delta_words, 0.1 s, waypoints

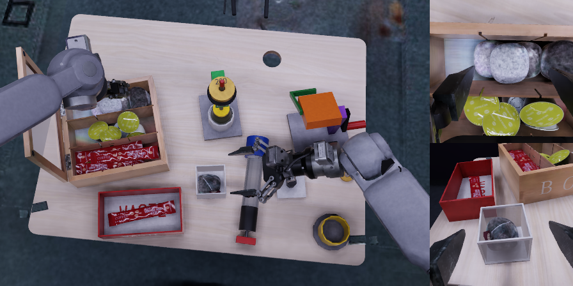R 37 1071 248, -91 41 -3, -4 0 100, 88. L -259 1069 432, -5 97 25, 98 0 20, 75. Camera 1165, 0 96 29, 100 0 0

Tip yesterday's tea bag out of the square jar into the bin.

R left 8 tipaway 0 open 1 L near 1 cw 1 open 1
